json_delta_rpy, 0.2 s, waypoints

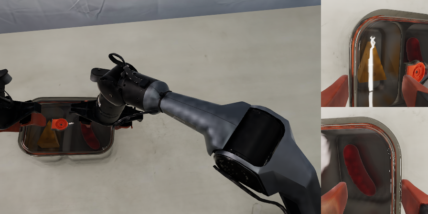R 327 99 82, 14 29 -95, -8 -95 -30, 60. L 335 271 104, 14 -33 -94, -5 -95 32, 60. Camera -12 -3 729, 49 -6 -87, -12 -99 0

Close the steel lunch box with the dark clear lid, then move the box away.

{"right": {"position": {"x": -6.8, "y": 10.9, "z": 6.0}, "rotation": {"roll": 1.8, "pitch": -0.9, "yaw": 0.6}, "grip": 0.60}, "left": {"position": {"x": -8.9, "y": -7.0, "z": -20.0}, "rotation": {"roll": -0.5, "pitch": 0.9, "yaw": -1.2}, "grip": 0.61}}
